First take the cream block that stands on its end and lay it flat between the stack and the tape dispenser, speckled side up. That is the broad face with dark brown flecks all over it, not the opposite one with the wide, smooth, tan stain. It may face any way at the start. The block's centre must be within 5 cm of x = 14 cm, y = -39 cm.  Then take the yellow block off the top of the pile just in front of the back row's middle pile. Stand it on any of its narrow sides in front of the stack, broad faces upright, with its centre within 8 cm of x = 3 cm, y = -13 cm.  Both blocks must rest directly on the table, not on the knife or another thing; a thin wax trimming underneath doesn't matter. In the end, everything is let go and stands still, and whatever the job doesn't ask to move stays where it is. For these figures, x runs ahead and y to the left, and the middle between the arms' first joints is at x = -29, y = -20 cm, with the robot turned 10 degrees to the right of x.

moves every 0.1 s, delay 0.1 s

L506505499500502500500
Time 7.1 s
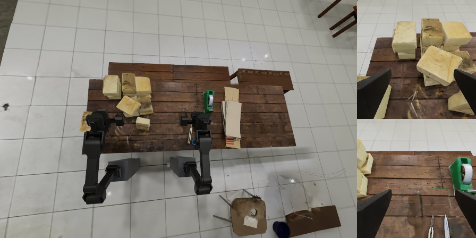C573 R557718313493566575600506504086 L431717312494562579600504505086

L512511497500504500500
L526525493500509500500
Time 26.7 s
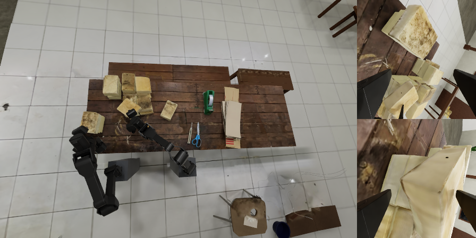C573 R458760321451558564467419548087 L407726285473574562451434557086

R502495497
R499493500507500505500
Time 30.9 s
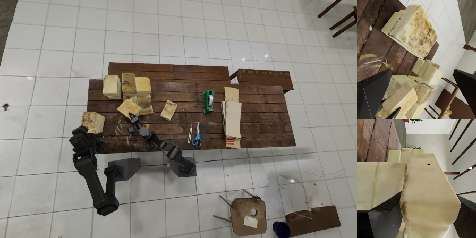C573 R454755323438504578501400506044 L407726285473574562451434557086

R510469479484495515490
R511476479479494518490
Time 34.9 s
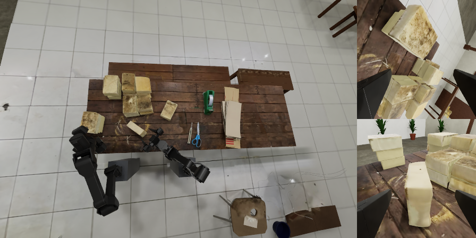C573 R480757283421529554558506581086 L407726285473574562451434557086

R514489493
R507495497
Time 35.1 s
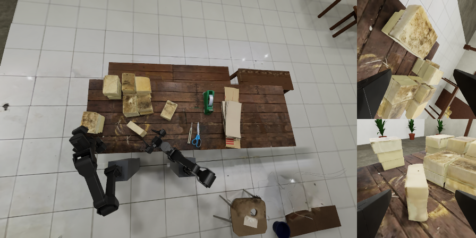C573 R484754281422530554558506581086 L407726285473574562451434557086

R502498499
R501498499
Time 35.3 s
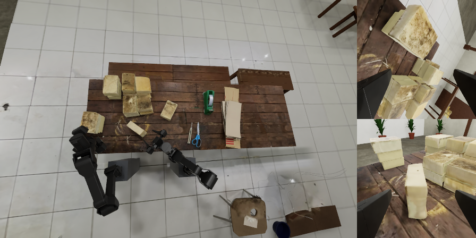C573 R485753280422530555559506581086 L407726285473574562451434557086

hold
hold
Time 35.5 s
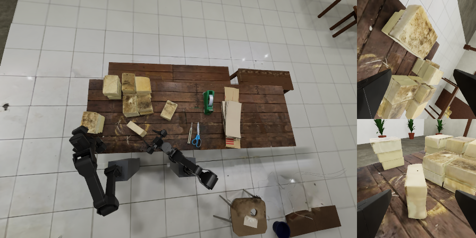C573 R485753280422530555559506581086 L407726285473574562451434557086

hold
hold
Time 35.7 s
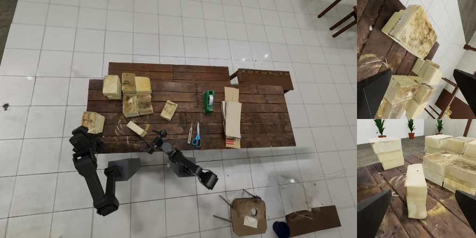C573 R485753280422530555559506581086 L407726285473574562451434557086

hold
hold
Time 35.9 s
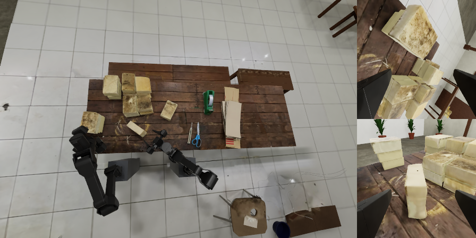C573 R485753280422530555559506581086 L407726285473574562451434557086

hold
hold
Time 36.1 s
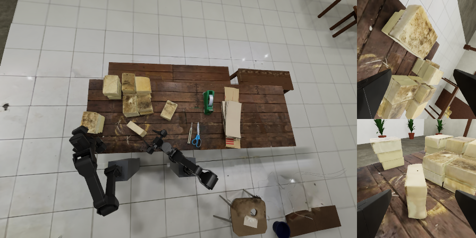C573 R485753280422530555559506581086 L407726285473574562451434557086

hold
hold
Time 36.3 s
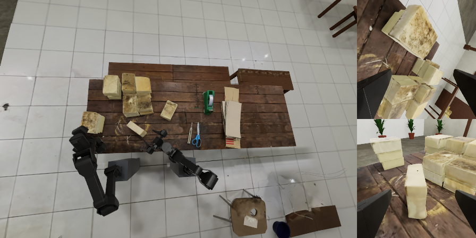C573 R485753280422530555559506581086 L407726285473574562451434557086

hold
hold
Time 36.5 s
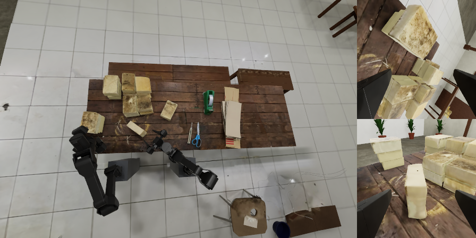C573 R485753280422530555559506581086 L407726285473574562451434557086

hold
hold
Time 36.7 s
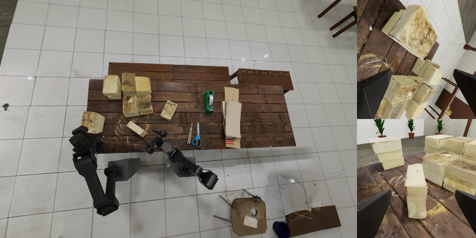C573 R485753280422530555559506581086 L407726285473574562451434557086

done
